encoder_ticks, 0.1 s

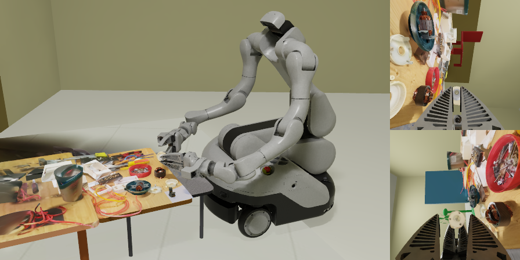R joints -48 -6 4 -72 78 -55 22, 570 8 120, 64 77 -2, -5 1 -100, 69. L joints 44 11 -11 -66 -73 62 -29, 579 69 114, 65 -76 -4, 6 0 100, 16. Camera 1018 1690 864, -32 -88 -34, -94 34 0
1500,1977,2099,1223,2935,1427,2301,69,2553,2174,1924,1301,1214,2748,1715,16

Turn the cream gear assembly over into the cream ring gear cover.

1416,1946,2157,1094,2978,1389,2239,70,2583,2187,1921,1198,1227,2748,1783,0
